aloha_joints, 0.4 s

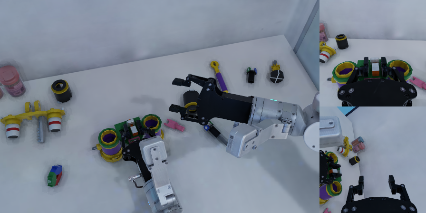R joints 71 57 -92 -82 14 -37 0, 549 -119 220, 50 86 -8, 47 -19 86, 49. L joints -31 -4 65 -64 -25 -6 67, 569 -22 90, 99 17 -2, 17 -99 -3, 23. Camera 205 -3 744, 53 -12 -84, -21 -98 0
[-0.541, -0.062, 1.129, -1.116, -0.430, -0.100, 1.169, 0.33, 1.246, 0.992, -1.609, -1.439, 0.253, -0.637, 0.006, 0.70]

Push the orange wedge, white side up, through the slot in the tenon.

[-0.532, -0.052, 1.132, -1.162, -0.420, -0.076, 1.186, 0.37, 1.246, 1.000, -1.609, -1.428, 0.257, -0.657, 0.013, 0.72]
